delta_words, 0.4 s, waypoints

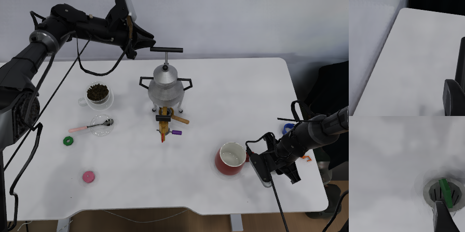R 299 757 262, 8 99 8, -41 -4 91, 23. L -62 532 534, 82 50 26, 30 -1 -95, 9. Camera 850, 1 87 49, 100 -1 0

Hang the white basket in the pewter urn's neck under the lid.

R right 5 down 28 away 11 tipnear 2 ccw 8 tipright 2 close 1 L right 0 tipaway 0 open 1
